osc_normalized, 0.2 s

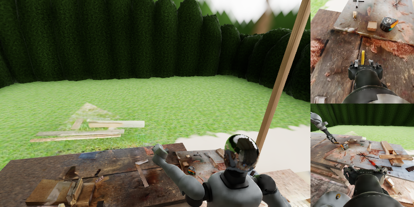R 295 -331 127, 77 24 -59, 28 -96 -3, 102. L 641 215 21, 7 -36 -93, -98 -20 1, 55. Camera -537 530 1299, 91 -14 -39, -15 -99 0

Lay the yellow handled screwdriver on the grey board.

[0.000, 0.000, 0.000, 0.000, 0.000, 0.000, -1.00, 0.003, -0.015, -0.025, 0.000, 0.000, 0.000, -0.06]
